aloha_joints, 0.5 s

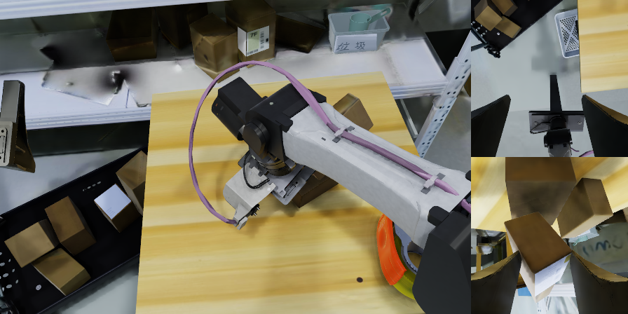R joints 43 125 114 -67 23 -97, 413 -63 235, 40 -16 -90, 65 74 16, 57. L joints 10 85 109 -87 5 9, 273 347 404, 47 -1 -88, 0 -100 1, 87. Camera -2 -3 794, 59 8 -81, 5 -100 -6
[0.174, 1.481, 1.906, -1.518, 0.090, 0.151, 1.00, 0.742, 2.182, 1.991, -1.177, 0.403, -1.685, 0.65]

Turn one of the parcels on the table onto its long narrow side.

[0.174, 1.481, 1.906, -1.518, 0.090, 0.151, 1.00, 0.697, 2.034, 1.769, -0.943, 0.211, -1.721, 0.19]
